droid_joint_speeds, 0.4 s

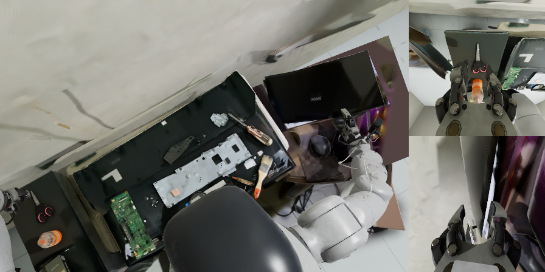R joints 87 42 -114 -24 88 -39 36, 241 -702 -69, 88 -32 -34, -33 11 -94, 53. L joints 12 -33 -22 -61 10 5 -81, 501 481 175, 11 0 -99, 7 -100 0, 34. Camera 172 -7 1251, 20 -11 -97, -49 -87 0

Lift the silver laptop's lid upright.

[-0.42, -0.30, 0.07, -0.67, 0.09, 0.01, -0.40, 0.56, 0.00, 0.00, 0.00, 0.00, 0.00, 0.00, 0.00, 0.71]
